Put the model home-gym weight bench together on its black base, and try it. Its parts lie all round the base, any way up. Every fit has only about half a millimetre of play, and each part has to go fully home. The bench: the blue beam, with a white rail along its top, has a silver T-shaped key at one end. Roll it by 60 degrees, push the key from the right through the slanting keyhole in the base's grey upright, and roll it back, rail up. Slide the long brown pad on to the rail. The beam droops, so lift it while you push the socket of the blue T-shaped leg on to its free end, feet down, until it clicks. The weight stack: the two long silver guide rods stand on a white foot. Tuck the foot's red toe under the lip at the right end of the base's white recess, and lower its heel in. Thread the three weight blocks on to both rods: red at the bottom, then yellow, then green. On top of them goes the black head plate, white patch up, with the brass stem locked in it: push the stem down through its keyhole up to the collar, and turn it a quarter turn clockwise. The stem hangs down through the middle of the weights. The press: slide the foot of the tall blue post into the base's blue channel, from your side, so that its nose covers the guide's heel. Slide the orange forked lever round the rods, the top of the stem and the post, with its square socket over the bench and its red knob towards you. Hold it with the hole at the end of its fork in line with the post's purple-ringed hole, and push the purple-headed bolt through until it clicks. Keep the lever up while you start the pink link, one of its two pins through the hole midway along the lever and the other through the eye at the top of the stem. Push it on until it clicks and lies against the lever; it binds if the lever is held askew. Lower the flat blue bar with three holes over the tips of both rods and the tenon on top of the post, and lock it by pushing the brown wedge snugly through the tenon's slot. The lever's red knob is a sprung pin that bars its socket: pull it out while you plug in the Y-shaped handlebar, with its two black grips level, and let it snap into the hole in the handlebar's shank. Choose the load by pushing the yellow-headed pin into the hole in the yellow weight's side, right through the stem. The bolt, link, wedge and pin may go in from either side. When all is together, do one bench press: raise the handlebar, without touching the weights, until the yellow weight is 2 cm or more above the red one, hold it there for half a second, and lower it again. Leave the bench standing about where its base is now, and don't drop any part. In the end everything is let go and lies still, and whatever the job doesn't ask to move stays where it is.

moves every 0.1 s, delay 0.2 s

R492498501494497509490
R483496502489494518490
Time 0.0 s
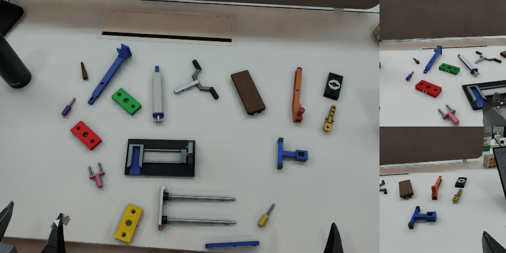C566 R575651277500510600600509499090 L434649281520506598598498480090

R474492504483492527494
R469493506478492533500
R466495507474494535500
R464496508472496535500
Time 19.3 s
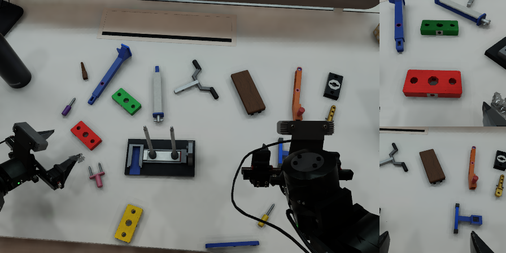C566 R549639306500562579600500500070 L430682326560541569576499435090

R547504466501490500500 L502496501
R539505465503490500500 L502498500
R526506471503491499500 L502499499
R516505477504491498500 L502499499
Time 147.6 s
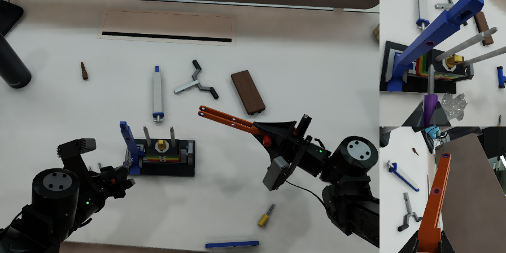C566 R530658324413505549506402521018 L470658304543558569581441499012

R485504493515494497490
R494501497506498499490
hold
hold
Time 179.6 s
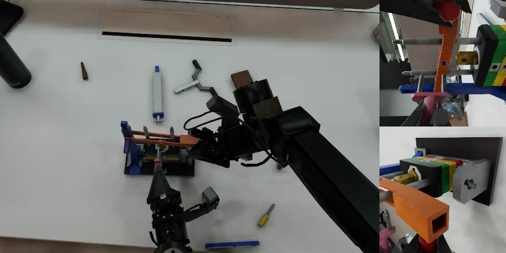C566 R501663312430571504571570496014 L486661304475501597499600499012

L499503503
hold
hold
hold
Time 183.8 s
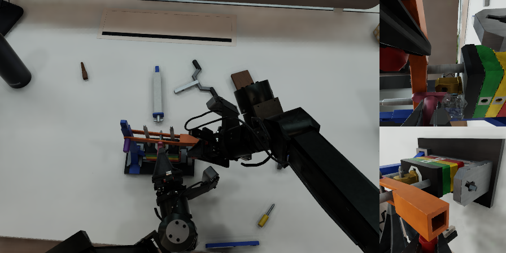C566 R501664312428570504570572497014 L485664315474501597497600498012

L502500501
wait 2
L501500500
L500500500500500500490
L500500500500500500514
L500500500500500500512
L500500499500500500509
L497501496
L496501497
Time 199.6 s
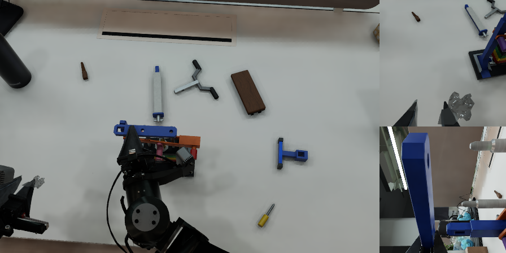C566 R473637316477499597498600501008 L431640292518558580598500479023

R499506508
R501505508
R501504508
R500506507
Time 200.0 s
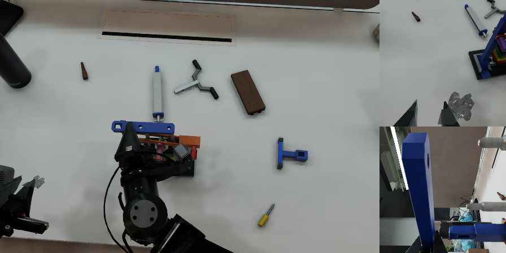C566 R473637319477497597499600502008 L431640292518558580598500479023

R500506507
R501507507
R501507508
R501507507
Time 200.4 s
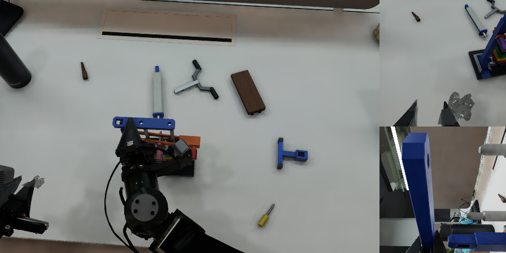C566 R472638321477497597499600503008 L431640292518558580598500479023

R501508505
R500509503
R500508502
R501505501
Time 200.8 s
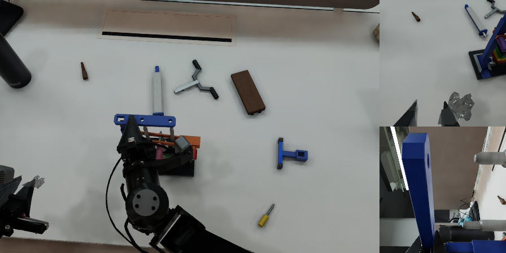C566 R473640322477498597500600502008 L431640292518558580598500479023

R501503501
R501503501
R501503501
R501503501
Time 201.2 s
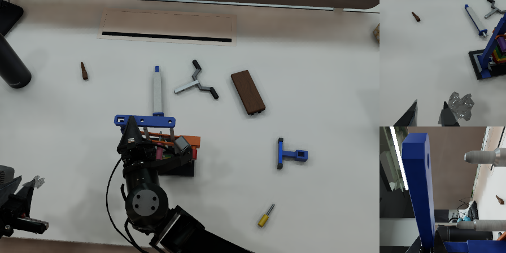C566 R473640322477498597500600502008 L431640292518558580598500479023

R501503501
R501503501
R501502501
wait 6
R500500499
R500501499
hold
R500503499
R500506500
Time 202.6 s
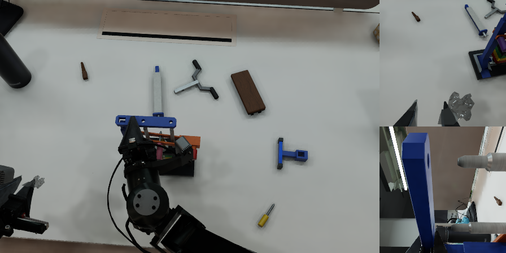C566 R473641322477498597500600502008 L431640292518558580598500479023

R499505500
R500505500
R500505500
R500505500
R500506500
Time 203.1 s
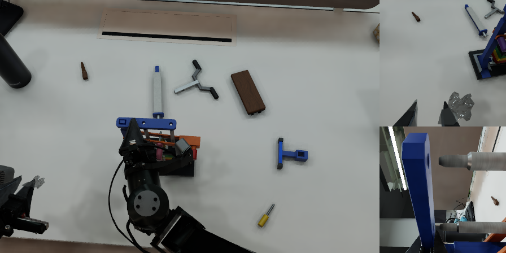C566 R473644322477498597500600502008 L431640292518558580598500479023

R500506500
R500505500
R500505500
R500505500
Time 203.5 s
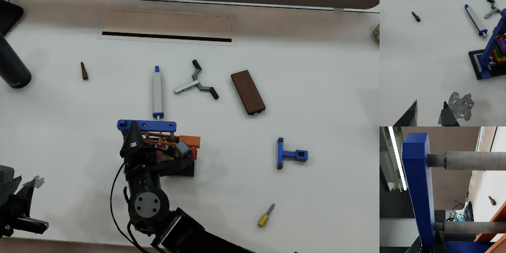C566 R473646322477498597501600502008 L431640292518558580598500479023

R500504500
R500502500
hold
hold
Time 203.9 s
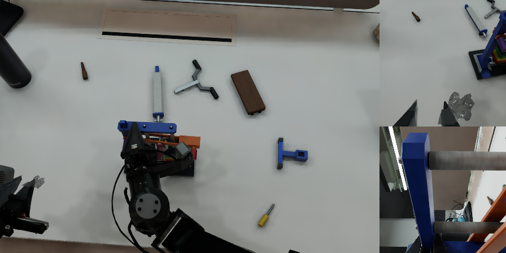C566 R473647322477498597500600502008 L431640292518558580598500479023

R500500500
R500499500
R500499500500500500514
R500500500500500500512
R500500500500500500509
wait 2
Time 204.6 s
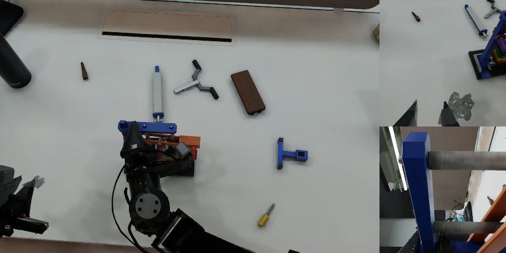C566 R473647322477498597500600502018 L431640292518558580598500479023

hold
R501500494
R502499490
R502497487
R502495491
R503495493
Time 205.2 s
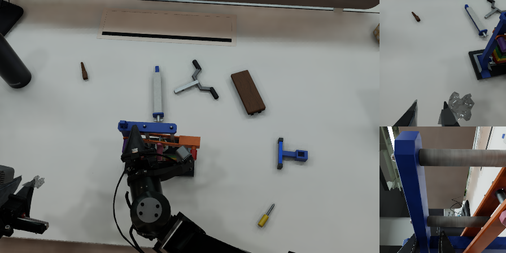C566 R473649320476499597501600502019 L431640292518558580598500479023

R503495493
R503495492
R503495491
R504494492
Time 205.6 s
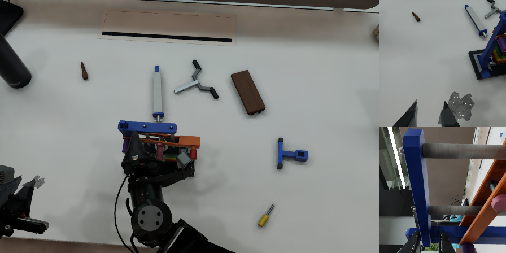C566 R473649317476499597501600501019 L431640292518558580598500479023

R503494495
R501494498
R501494499
R501495499
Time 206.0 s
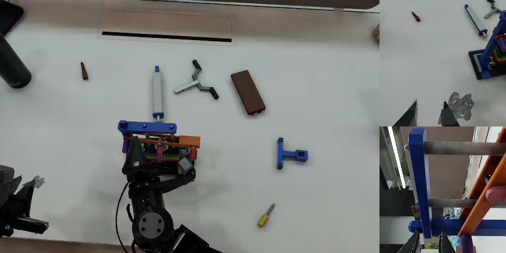C566 R474649315476499597501600502019 L431640292518558580598500478023

R501495499
R501495499
R501495500
R501497500
hold
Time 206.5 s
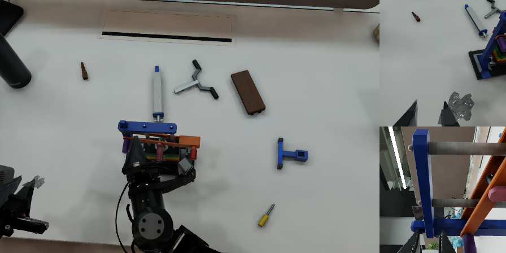C566 R474648315477498597500600502019 L431640292518558580598500478023

hold
hold
R506488497500500496500 L498497514501498501509
R513477493500501493500 L496494529502496501509
R527465505501501485500 L493492550505492502505
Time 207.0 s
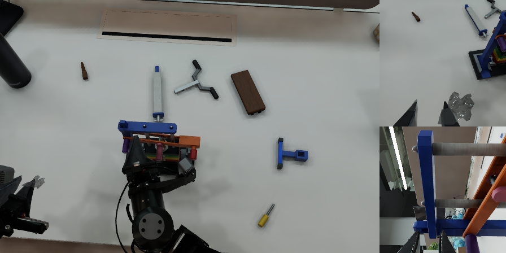C566 R475646315477498597502600502019 L431640293517558580598500479026

R538463518500501477500 L492493563507489502500
R554471528499501469500 L492497573508487502500
R561481527498501465500 L493500575509487501500
R565494520496499462500 L495508574509487500500
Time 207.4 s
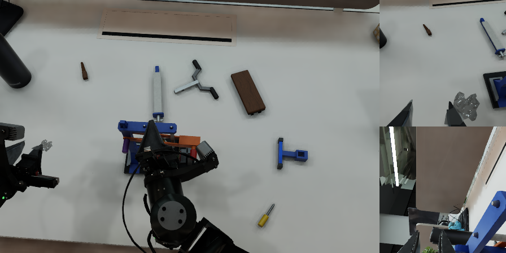C566 R490629319479501598523597504019 L430641315507555583599503490031

R567499514495498462500 L497514573510487500500
R570503505494497463500 L499523569510487500500
R570506498493496463500 L500528566511487500500
R569510488491494464500 L501536559511487499500
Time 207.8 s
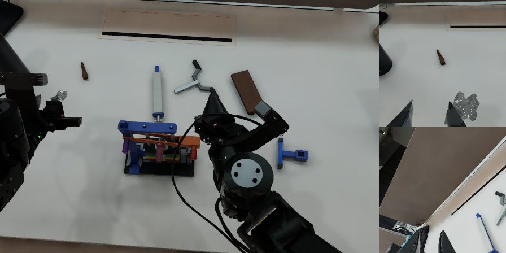C566 R518624325484514598563578499019 L430650343494548587600504505031

R569514482490493466500 L501542554511487499500
R565519472489492468500 L501545544510488498500
R562523465488491469500 L501547536510489498500
R555526457488490471500 L499536525508491499500
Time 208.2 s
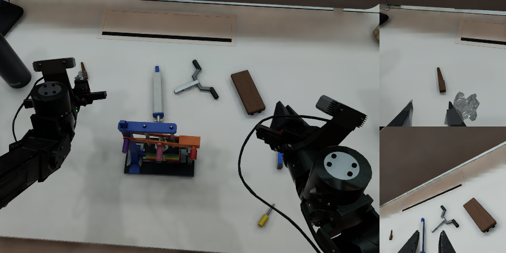C566 R546625318488530594589546497019 L432670364481540590598503519031

R550529452487489473500 L498527517506494499500
R542531448487488476500 L497508509505496499500
R535532447487487479500 L498499504503498500500
R522528456489489484500 L498494501
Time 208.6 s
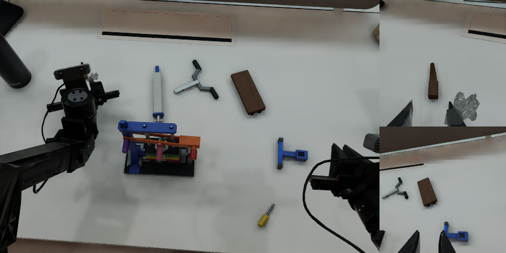C566 R567632300491546588599514503019 L432684370475535590597500526031

R512524465491491489500 L498496501
R504515481494494495500 L498497500
R500509493496497499500 L498497500
R498505499498498501500 L499498500
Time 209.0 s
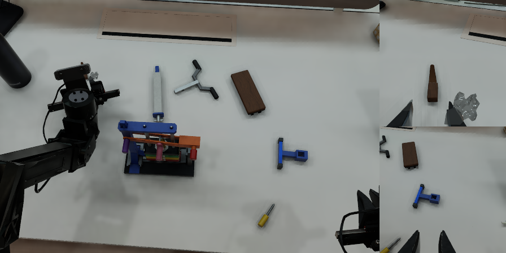C566 R574639286491556583599499512019 L432683371475534591596500527031

R498505500 L499498500
R498505500
R499504500
R499502500
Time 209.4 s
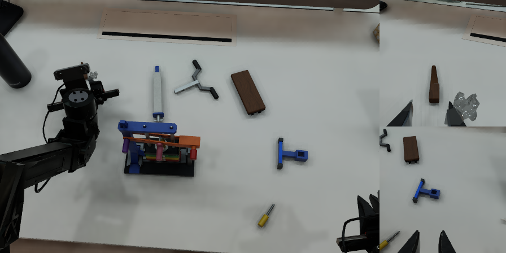C566 R574639285490556582599499513019 L432683371474534591596500527031

hold
hold
hold
hold
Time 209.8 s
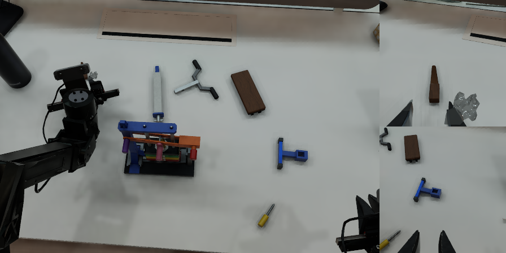C566 R573640286489557581599500514019 L432683371474534591596500527031

L498505507
L496509513
L496513512
L496516509
L498513509
L499511508
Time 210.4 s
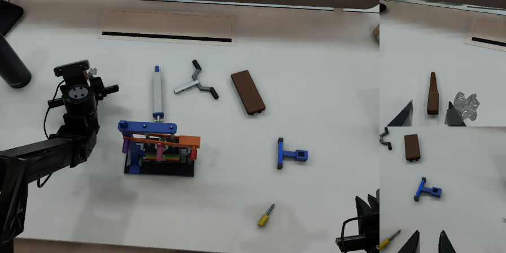C566 R573640285489557581599500514019 L430684375474532591596499528031

L499511506498500500500
L498511506
L498510506
L498510506
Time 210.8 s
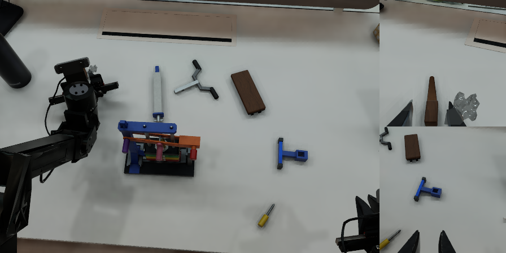C566 R573640285489557581599500514019 L430686378474532591596499528031

L498509504
L500508502
L501508500
L501507500
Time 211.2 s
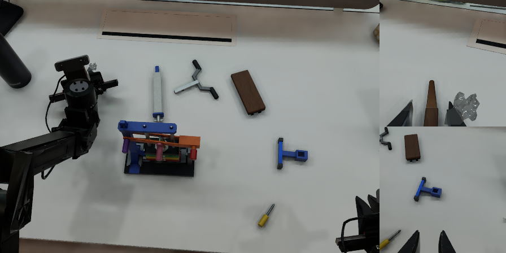C566 R573640285489557581599500514019 L429687380473532591596499529031

L501507500
L501507500
L501505499
L500503500
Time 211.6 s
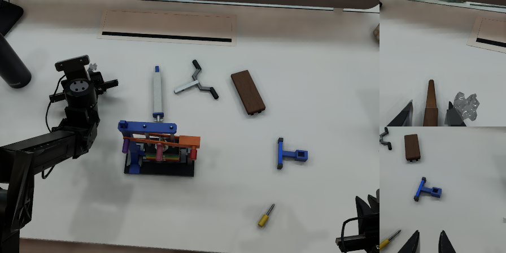C566 R573640285489557581599500514019 L429688380474533591596499528031

hold
hold
hold
L500499500500500500469
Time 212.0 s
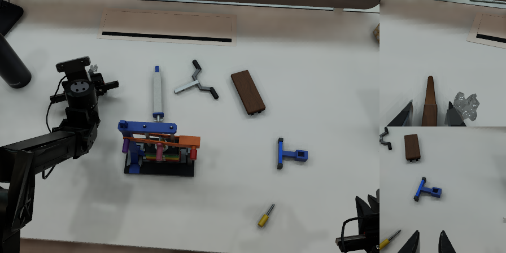C566 R573640285489557581599500514019 L429688380474534590596499528031

L500500500500500500469
L500500500500500500483
L500499500500500500490
L500499500500500500490
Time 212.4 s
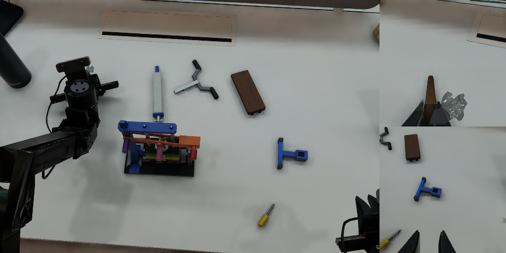C566 R573640285489557581599500514019 L429688380474534590596499528011

L500500500500500500490
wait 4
L502486499
L503473498
L508454492502500496490
L513442486505500493490
L523441474507501488490
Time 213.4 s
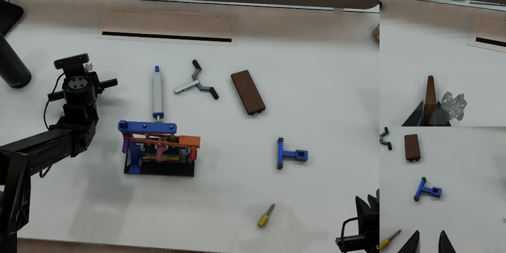C566 R573640285489557581599500514019 L429681379474534590596499528011

L528446465508501484490
L533453459510501479490
L535456457511502476490
L535459453511502473490
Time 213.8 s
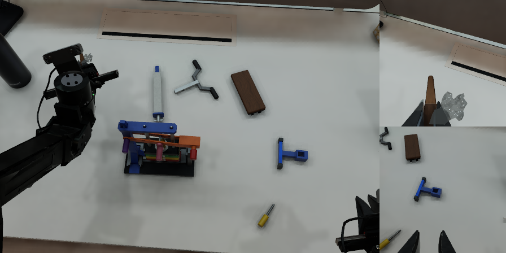C566 R573640285489557581599500514019 L440660367482530594595480525011

L534459451512503470490
L532464448511503468490
L531468445510504466490
L528473440509505464490
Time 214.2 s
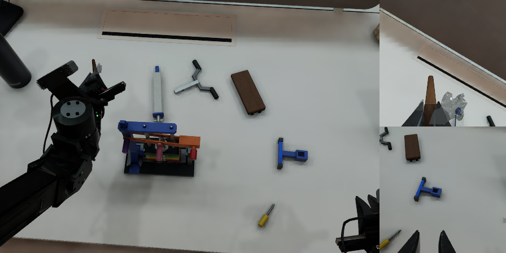C566 R573640285489557581599500514019 L453645347495523597582446517011

L524477438508506462490
L520485437507507460490
L518492436505508458490
L516507444503510458490
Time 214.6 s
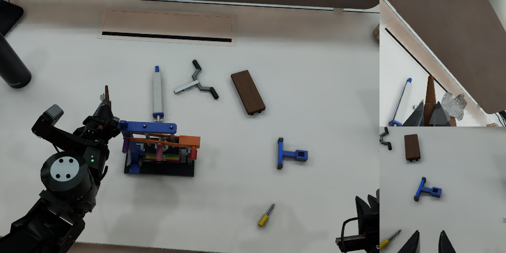C566 R573640285489557581599500514019 L462637323512513598551414505011

L513517452502510459490
L508519480501507470490
L505512504502505479490
L502504509502503489490
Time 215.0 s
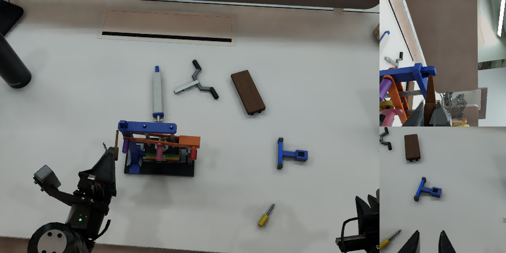C566 R573640285489557581599500514019 L467644305526504596508400502011

L502499502501502495490
L501497499
hold
hold
